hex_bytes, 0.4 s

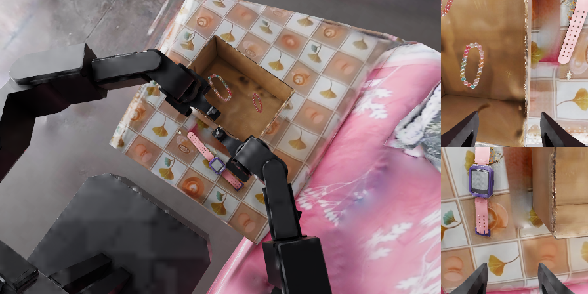R 61 778 115, -2 99 10, 65 -7 76, 42. L -74 762 283, 17 98 11, -63 19 -75, 52. Camera 947, -1 98 19, 100 1 0

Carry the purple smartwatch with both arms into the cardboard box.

7A46449638BD76A69B8898ECA0A8696957BD6B784B
